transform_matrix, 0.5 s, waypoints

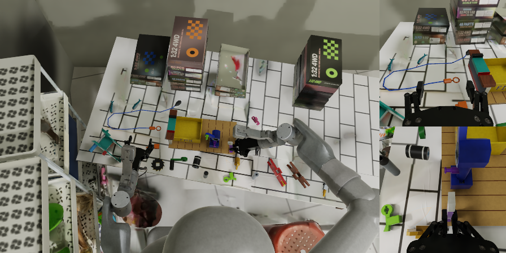R 466 -131 52, 6 66 -75, 100 -9 0, 7. L 459 229 125, 96 -13 -27, -13 -99 0, 69. Camera 68 54 1236, 38 -1 -93, 2 -100 2
right matrix: 0.070 0.996 0.057 0.466 0.742 -0.090 0.664 -0.131 0.667 -0.004 -0.745 0.052; gripper: 0.007
left matrix: 0.264 -0.131 0.955 0.459 -0.034 -0.991 -0.127 0.229 0.964 0.001 -0.266 0.125; gripper: 0.069

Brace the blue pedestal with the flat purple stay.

right matrix: 0.077 0.997 0.032 0.467 0.922 -0.083 0.378 -0.120 0.380 0.000 -0.925 0.052; gripper: 0.000
